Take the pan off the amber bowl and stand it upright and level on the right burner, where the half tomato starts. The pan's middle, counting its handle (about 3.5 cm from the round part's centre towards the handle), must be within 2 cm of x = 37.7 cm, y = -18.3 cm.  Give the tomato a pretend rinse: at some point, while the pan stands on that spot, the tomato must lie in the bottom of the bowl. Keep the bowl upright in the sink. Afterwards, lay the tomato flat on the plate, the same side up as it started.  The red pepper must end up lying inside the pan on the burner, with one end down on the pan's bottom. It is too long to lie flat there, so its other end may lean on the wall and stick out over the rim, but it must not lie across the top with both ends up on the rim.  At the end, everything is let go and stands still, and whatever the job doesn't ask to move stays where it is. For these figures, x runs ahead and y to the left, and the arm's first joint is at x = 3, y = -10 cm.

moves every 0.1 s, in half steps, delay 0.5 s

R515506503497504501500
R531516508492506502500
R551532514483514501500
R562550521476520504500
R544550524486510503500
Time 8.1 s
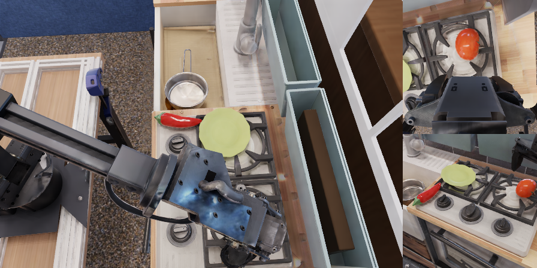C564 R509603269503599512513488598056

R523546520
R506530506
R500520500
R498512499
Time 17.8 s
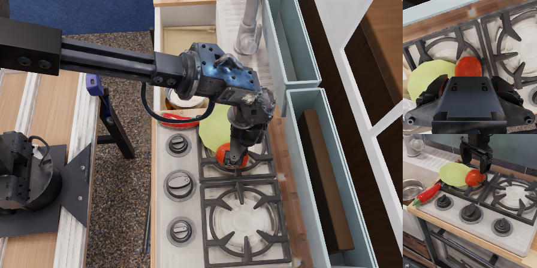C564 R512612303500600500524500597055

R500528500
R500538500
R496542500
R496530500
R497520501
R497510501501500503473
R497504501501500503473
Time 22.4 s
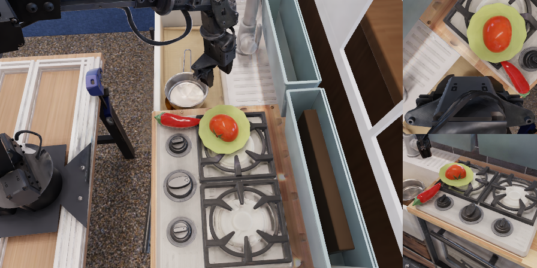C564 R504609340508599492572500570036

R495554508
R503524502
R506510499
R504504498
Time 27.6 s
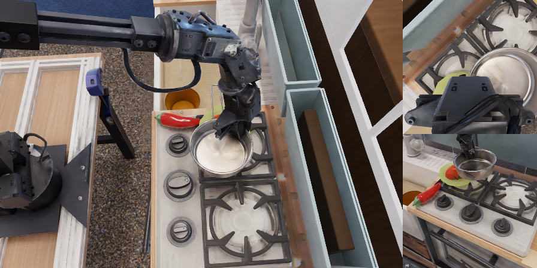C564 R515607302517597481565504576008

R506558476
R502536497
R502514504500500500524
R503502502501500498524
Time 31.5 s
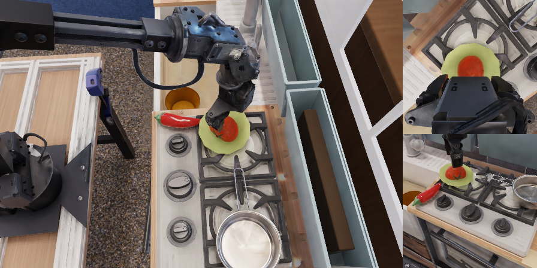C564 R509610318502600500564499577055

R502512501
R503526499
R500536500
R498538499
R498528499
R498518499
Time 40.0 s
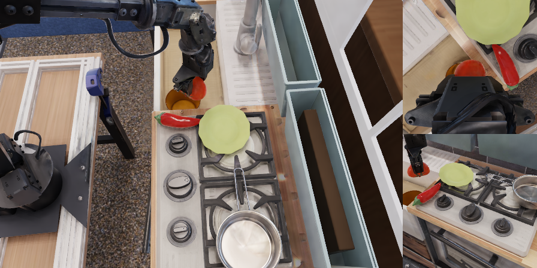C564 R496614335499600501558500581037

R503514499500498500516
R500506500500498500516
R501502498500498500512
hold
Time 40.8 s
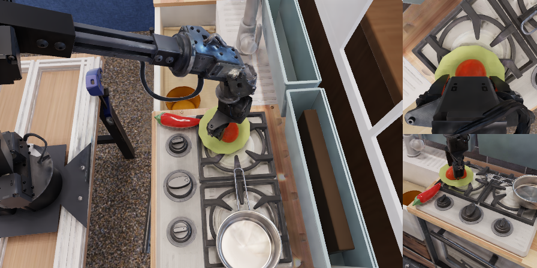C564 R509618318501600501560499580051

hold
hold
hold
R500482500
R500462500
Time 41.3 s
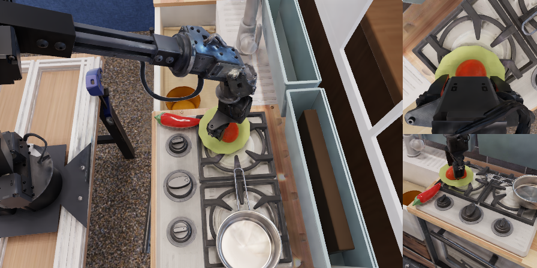C564 R509618318501600501559499580052

R471450508499486502495
R451440516501472498495
R419456529500468496492
R391482539501470498495
R395512541501464498493
R413530539502460497495
R446538525500470500500
R475532513498482499500
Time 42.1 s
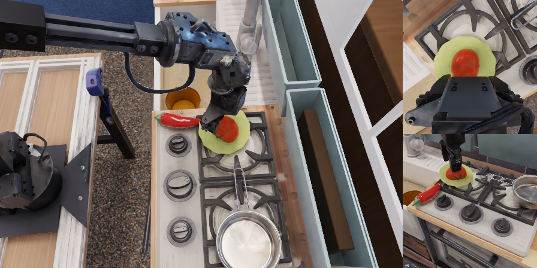C564 R503611318499600500552500586047

R493520503500492500500
R497512498
R497506498
R498504499
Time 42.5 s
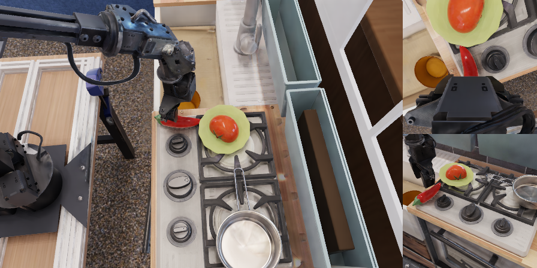C564 R485615324499600500532500595039

hold
hold
hold
hold
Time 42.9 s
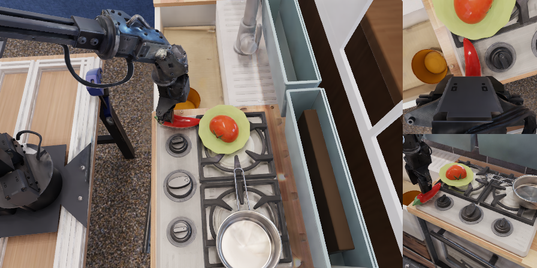C564 R484618325500600501526499596039

R496516500
R493530496
R492538495
R495542497
R498532499
R498522499
R498510499500500500473
R497504501500500500472
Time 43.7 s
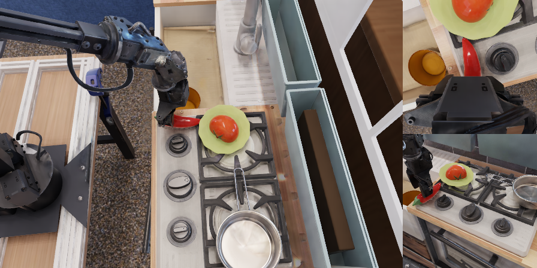C564 R484622325501600501526499597039

R497500501500500500484
R497500501500500500489
R498500499500500500489
R500500500500500500490
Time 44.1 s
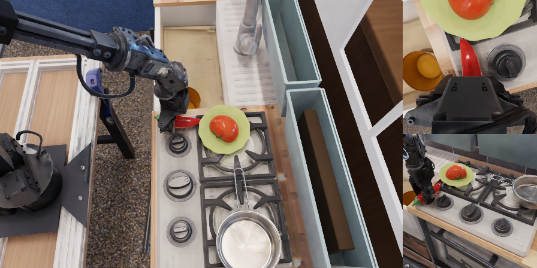C564 R484627325501600500525499597034

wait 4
R492486505
R485472509
R488438504498500499490
R496406502499500494490
R520398473500498486490
R542402446501498479490
R557434413500500481490
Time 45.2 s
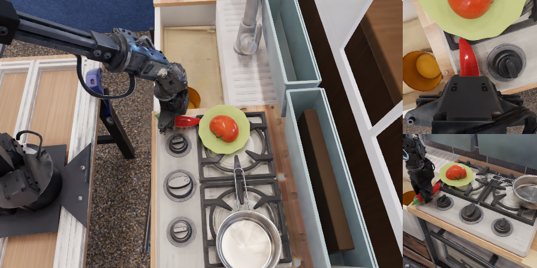C564 R483626325500600500525500597023

R566464390499504483490
R569484378498508484490
R571488379498510484490
R571490376499510487490
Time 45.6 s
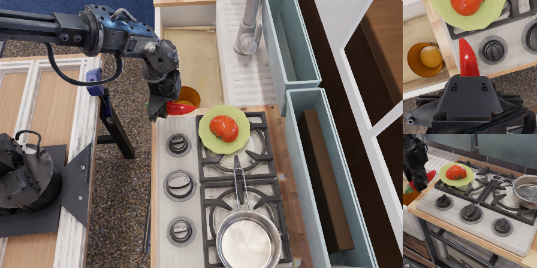C564 R482612322502600498523501597023

R568494377499508487490
R566502376499508487490
R563506377498508489490
R552528391498508489490
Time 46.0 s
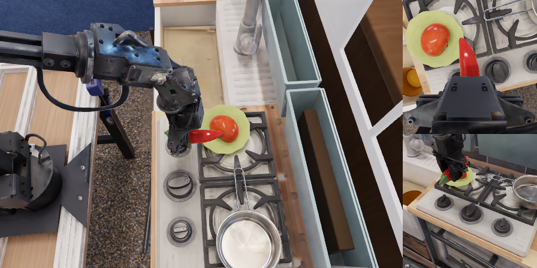C564 R493606303513599497519500598023

R542546406499506487490
R521554445500504493490
R507550474
R502538497
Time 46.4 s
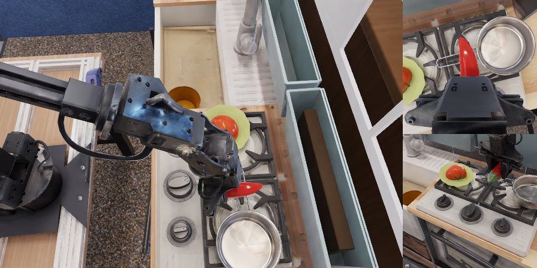C564 R507605281522597495519500598023

R500530504
R500518504502502501516
R501506503502502501516
R500500500500500500511
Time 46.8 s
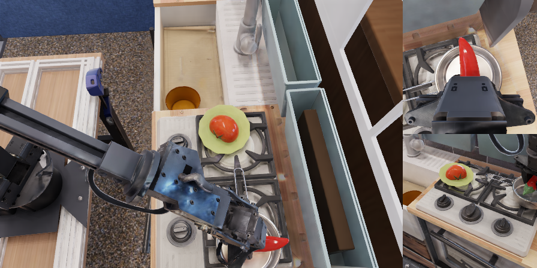C564 R515613266530595493521501598023

hold
hold
hold
hold
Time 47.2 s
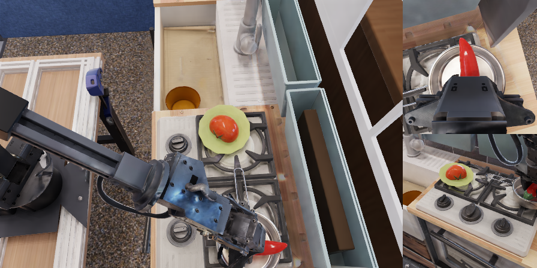C564 R515617266530595493521501598031

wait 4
R493478503
R486454503
R460428507
R439408510
R439422510
R449444505
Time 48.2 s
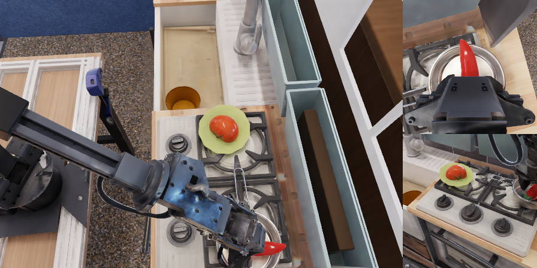C564 R515617266529595493521501598037

R472478503
R491498503
R497502501
hold
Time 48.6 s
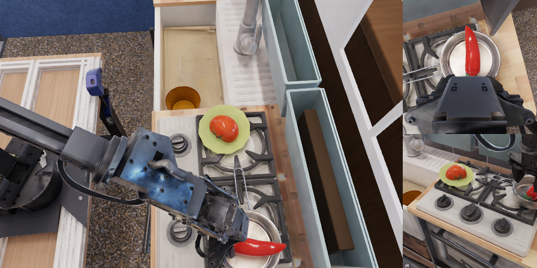C564 R507606268528596494521500598037

hold
hold
hold
hold
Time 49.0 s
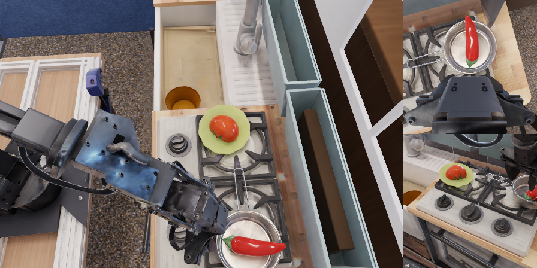C564 R501602269528596494521500598037

hold
hold
hold
hold
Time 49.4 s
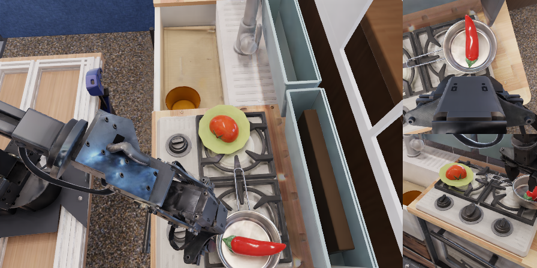C564 R501602269528596494521500598037

hold
hold
hold
hold
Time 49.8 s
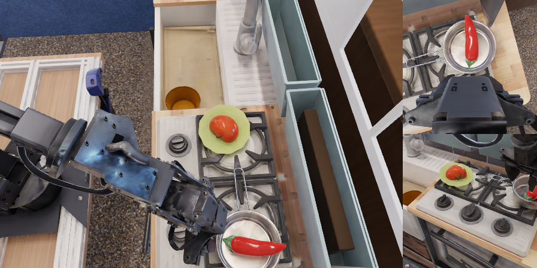C564 R501602269529596494521500598037

done
